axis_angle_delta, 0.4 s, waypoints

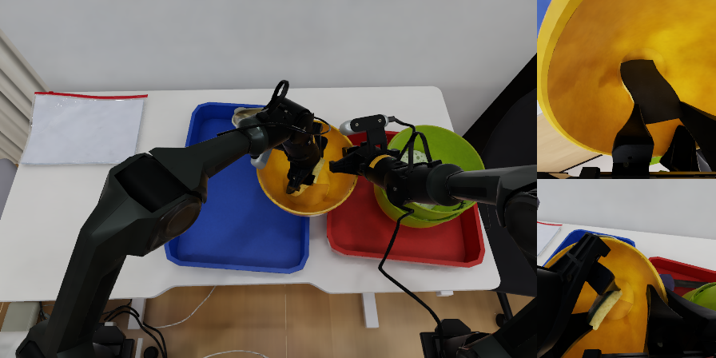R 402 -166 194, 69 22 -70, 24 -97 -6, 8. L 372 -84 176, 10 -30 -95, 90 -37 21, 55. Camera 7 17 849, 45 -1 -89, -1 -100 0

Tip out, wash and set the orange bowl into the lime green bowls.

right position: 0.2 0.1 0.3; rotation: 0.47 -0.72 -0.52 1.1; gripper: 0.0
left position: -5.4 1.9 6.0; rotation: -0.61 0.79 0.02 11.1; gripper: 1.8
